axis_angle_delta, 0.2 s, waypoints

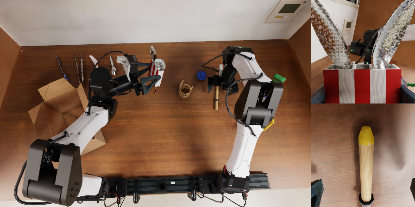R 417 -302 25, -22 3 -98, -20 -98 2, 93. L 390 25 280, 37 -93 2, -90 -36 25, 66. Camera 67 31 793, 36 -2 -93, -3 -100 0

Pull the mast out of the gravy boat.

right position: 0.5 -0.3 4.0; rotation: 0.10 -0.97 -0.23 3.6; gripper: 9.3
left position: -2.7 2.3 1.3; rotation: 0.71 -0.68 -0.18 7.9; gripper: 6.0
